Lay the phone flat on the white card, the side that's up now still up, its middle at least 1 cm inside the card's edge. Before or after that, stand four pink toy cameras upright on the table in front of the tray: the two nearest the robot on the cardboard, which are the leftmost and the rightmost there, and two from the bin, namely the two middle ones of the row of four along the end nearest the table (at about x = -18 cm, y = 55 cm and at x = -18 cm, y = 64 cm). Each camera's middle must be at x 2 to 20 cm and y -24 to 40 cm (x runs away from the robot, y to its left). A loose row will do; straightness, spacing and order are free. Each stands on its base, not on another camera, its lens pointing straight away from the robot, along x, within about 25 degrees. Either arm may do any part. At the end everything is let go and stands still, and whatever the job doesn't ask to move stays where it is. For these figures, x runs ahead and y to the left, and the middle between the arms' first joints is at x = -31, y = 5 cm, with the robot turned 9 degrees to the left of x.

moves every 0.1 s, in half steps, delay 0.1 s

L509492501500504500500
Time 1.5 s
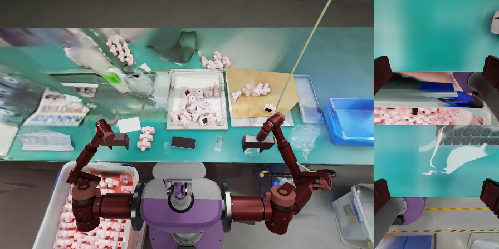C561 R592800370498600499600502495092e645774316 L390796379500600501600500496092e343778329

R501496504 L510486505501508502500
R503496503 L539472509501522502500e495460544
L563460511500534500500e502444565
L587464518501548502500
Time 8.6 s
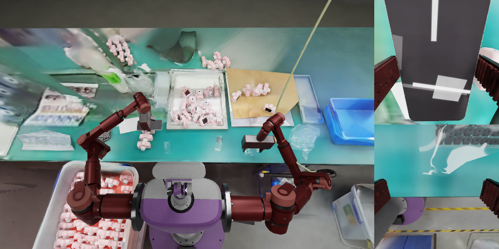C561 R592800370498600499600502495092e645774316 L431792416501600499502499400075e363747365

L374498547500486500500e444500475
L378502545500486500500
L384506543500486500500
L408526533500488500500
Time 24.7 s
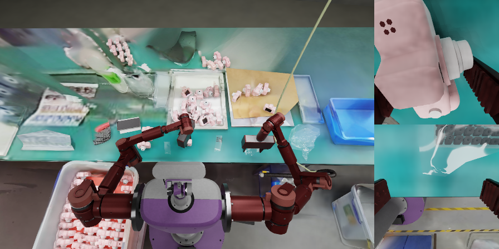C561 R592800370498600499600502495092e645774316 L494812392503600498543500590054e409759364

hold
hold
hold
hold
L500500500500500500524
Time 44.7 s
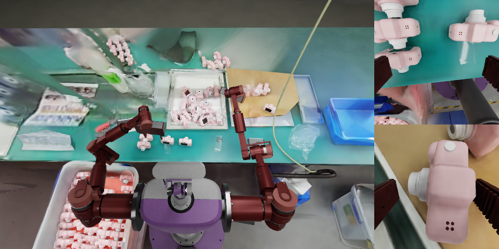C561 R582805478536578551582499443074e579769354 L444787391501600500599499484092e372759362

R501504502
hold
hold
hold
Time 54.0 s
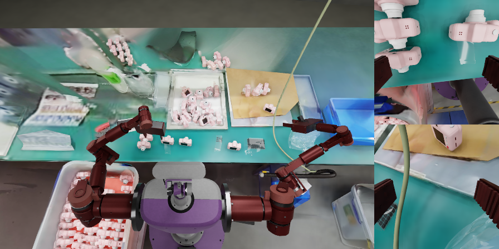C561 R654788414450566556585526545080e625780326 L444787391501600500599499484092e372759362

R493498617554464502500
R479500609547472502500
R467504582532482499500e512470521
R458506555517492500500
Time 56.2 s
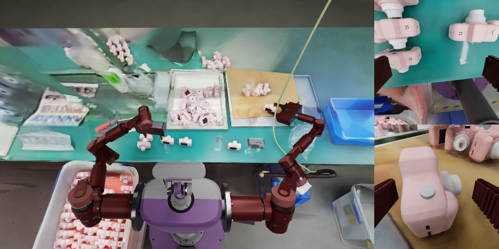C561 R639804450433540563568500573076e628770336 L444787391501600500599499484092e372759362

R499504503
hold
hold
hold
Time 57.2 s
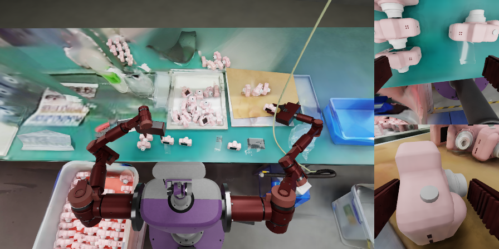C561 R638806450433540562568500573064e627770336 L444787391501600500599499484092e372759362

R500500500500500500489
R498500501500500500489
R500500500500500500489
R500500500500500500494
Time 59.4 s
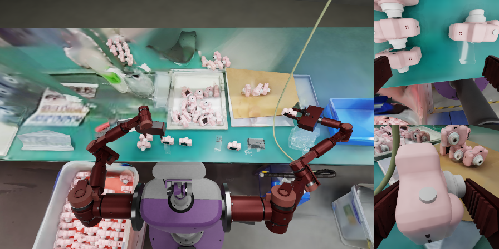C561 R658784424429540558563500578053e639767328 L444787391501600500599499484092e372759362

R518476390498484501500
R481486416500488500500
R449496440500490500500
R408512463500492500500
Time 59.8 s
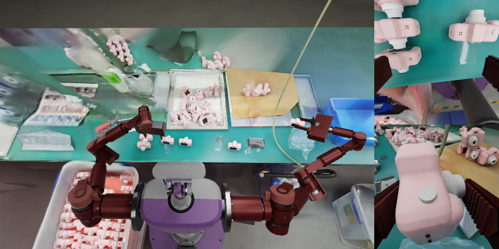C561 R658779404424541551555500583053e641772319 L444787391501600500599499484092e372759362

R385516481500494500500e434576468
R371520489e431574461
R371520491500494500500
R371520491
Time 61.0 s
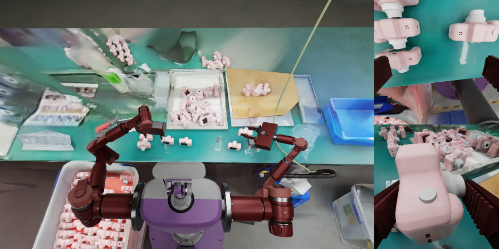C561 R580789396419540543546500589053e596803300 L444787391501600500599499484092e372759362

R371518491501494502500e441516459
R373518490
R371516491500496500500
R373516490501494502500
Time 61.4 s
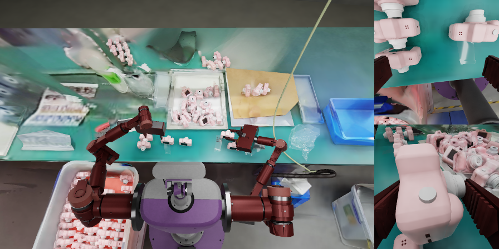C561 R553793395417539540543500590053e582806293 L444787391501600500599499484092e372759362

R371516491
R382520491500496500500
R387524492500494500500e459500468
R417532493e479500469
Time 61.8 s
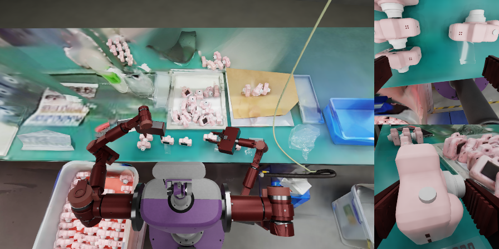C561 R527797393416539537540500591053e569806286 L444787391501600500599499484092e372759362

R445540494
R473530497
R490520497
R497510499
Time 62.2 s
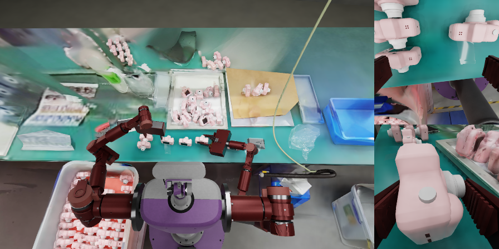C561 R517803392415539536539500592053e566807282 L444787391501600500599499484092e372759362

hold
hold
hold
R500506500
R500512500
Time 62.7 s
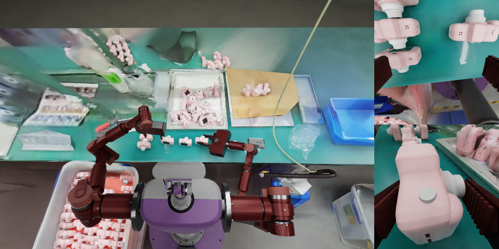C561 R517804392416539537540500592053e565807281 L444787391501600500599499484092e372759362

R500522500499498503500
R500530500
R502524499
R500518500
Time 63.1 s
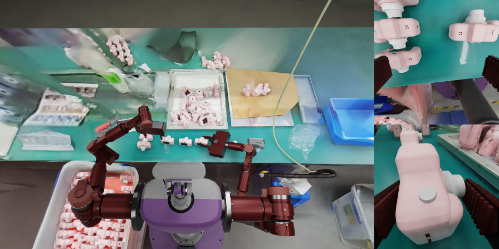C561 R517809392415538535538501592053e566807280 L444787391501600500599499484092e372759362

R500510500
R500506500e511502496
Re511502496
hold
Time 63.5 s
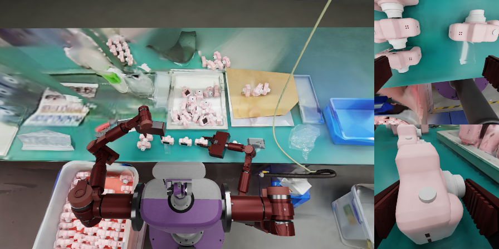C561 R517811392415538536539500592053e566807279 L444787391501600500599499484092e372759362

hold
hold
R500500500500500500524
R500498500500500500524
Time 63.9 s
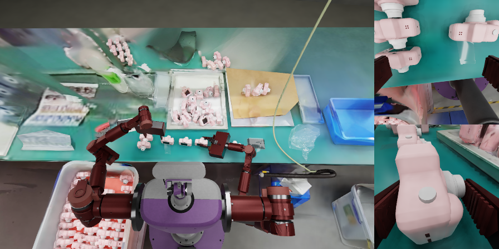C561 R517811392415538536539500592061e567807279 L444787391501600500599499484092e372759362

R500500500500500500508
hold
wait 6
R502494499
R502490499
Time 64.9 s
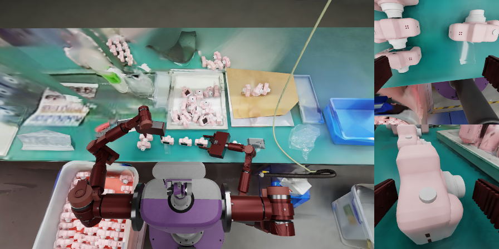C561 R517811392415538536539501592077e567807279 L444787391501600500599499484092e372759362

R506476498
R507462495
R506442498
R504428499
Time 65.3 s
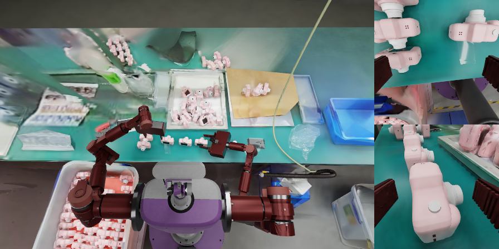C561 R517805391414538535538501592077e567807281 L444787391501600500599499484092e372759362

R503424501
R501426502
R501448502e513500525
R500468500e514500516
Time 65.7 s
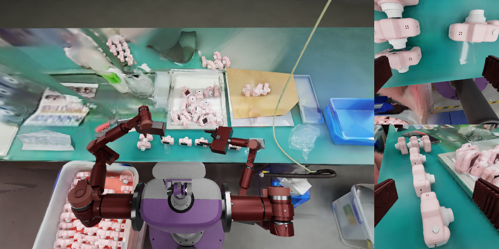C561 R518790391414538535539501592077e568806287 L444787391501600500599499484092e372759362

R500486500
R500496500
hold
hold
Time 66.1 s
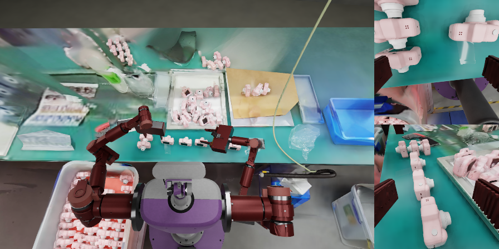C561 R518787391415538535539501592077e569806289 L444787391501600500599499484092e372759362

hold
hold
hold
hold
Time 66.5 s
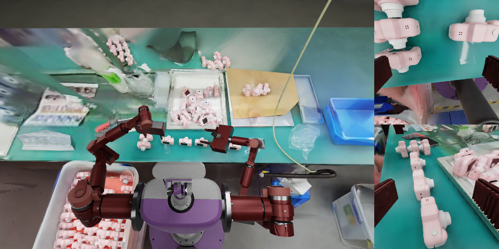C561 R518787391415538535539501592077e569806289 L444787391501600500599499484092e372759362

hold
hold
hold
hold
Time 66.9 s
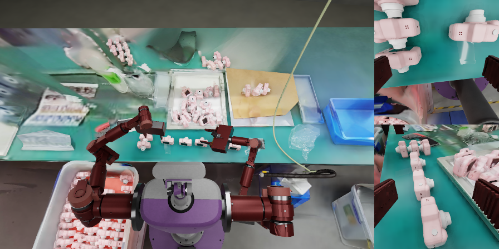C561 R518787391415538535539501592077e569806289 L444787391501600500599499484092e372759362

hold
hold
hold
hold
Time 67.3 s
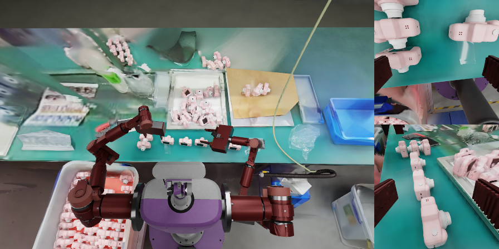C561 R518787391415538535539501592077e569806289 L444787391501600500599499484092e372759362

done
